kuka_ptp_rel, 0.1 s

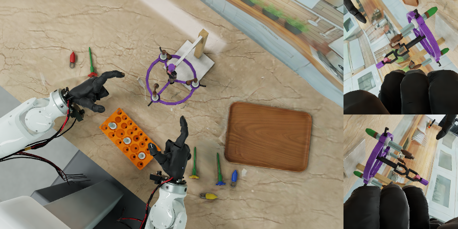R joints -112 -66 76 -110 -13 -15 -2, 385 -67 200, 19 98 7, -97 18 14, 94, tips -71 -86 181, -59 -216 199, -24 -119 109, -11 -114 98, 0 -120 88. L joints 114 -65 -82 -108 14 -20 3, 385 107 205, 18 -98 0, 98 18 -10, 91, tips -92 97 192, -78 211 189, -32 128 106, -16 126 95, -5 130 83. Camera 352 -123 1292, 9 6 -99, 61 -79 0

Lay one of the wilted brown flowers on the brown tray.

R: PTP_REL {A1 1.65, A2 0.51, A3 0.03, A4 0.77, A5 -0.12, A6 0.09, A7 1.21}
